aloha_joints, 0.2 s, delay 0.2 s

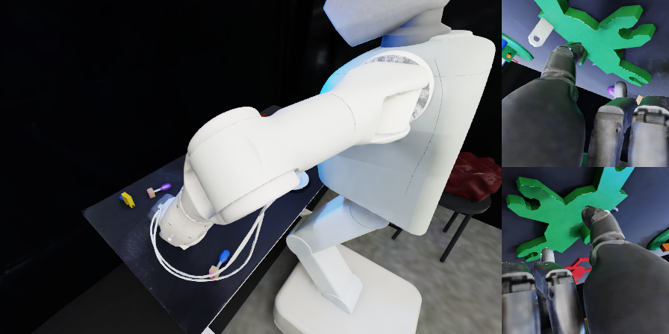R joints 124 -81 -77 114 -79 -28 -30, 348 -360 46, 15 21 -97, -81 59 0, 55, tips -53 -62 203, -51 -129 203, -26 -75 100, -5 -78 93, 13 -85 83. L joints 96 -76 -51 84 -61 -26 12, 414 416 45, 22 -45 -87, 90 44 0, 55, tips -50 65 199, -49 129 200, -25 77 99, -4 79 94, 15 84 84. Camera -80 660 622, 51 -60 -62, -77 -64 0
[1.672, -1.334, -0.889, 1.464, -1.072, -0.457, 0.215, 0.57, -0.050, 0.065, 0.199, -0.049, 0.129, 0.200, -0.025, 0.077, 0.099, -0.004, 0.079, 0.094, 0.015, 0.084, 0.084, 2.161, -1.416, -1.343, 1.982, -1.384, -0.489, -0.526, 0.57, -0.053, -0.062, 0.203, -0.051, -0.129, 0.203, -0.026, -0.075, 0.100, -0.005, -0.078, 0.093, 0.013, -0.085, 0.083]

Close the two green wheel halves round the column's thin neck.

[1.651, -1.326, -0.892, 1.456, -1.060, -0.477, 0.228, 0.60, -0.049, 0.065, 0.199, -0.049, 0.129, 0.200, -0.025, 0.077, 0.099, -0.004, 0.079, 0.094, 0.015, 0.084, 0.084, 2.142, -1.408, -1.343, 1.967, -1.375, -0.505, -0.508, 0.60, -0.053, -0.063, 0.203, -0.051, -0.129, 0.203, -0.026, -0.076, 0.100, -0.005, -0.078, 0.093, 0.013, -0.085, 0.083]
